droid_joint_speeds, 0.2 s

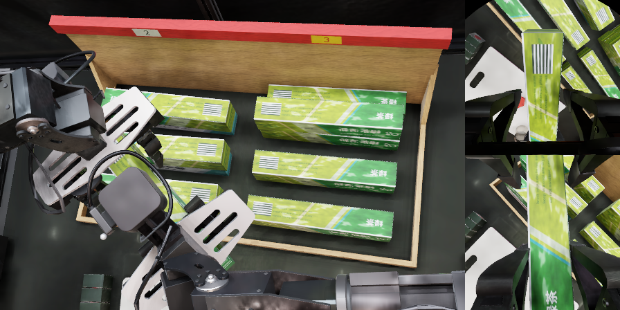R joints 4 1 6 -34 60 59, 80 -16 259, 45 44 -78, 71 -71 1, 33. L joints 17 18 -29 1 100 -116, 134 38 270, -1 -3 -100, 69 -72 2, 52. Camera -17 -214 850, 29 22 -93, 6 -98 -21

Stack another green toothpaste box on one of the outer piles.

[0.00, 0.00, 0.00, 0.00, 0.00, 0.00, 0.58, 0.00, 0.00, 0.01, 0.00, -0.01, -0.01, 0.01]
